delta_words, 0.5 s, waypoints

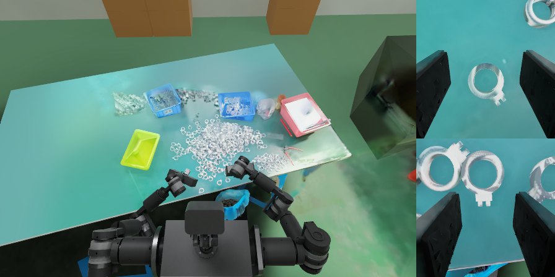R 154 1306 593, -1 98 18, 100 0 10, 33. L -148 1300 571, 19 91 38, 90 -1 -43, 47. Camera 1338, -2 83 55, 100 2 0

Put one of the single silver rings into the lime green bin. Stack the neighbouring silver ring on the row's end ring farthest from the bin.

R right 3 down 6 near 2 tipnear 5 ccw 1 close 10 L left 1 down 7 tipaway 0 close 1
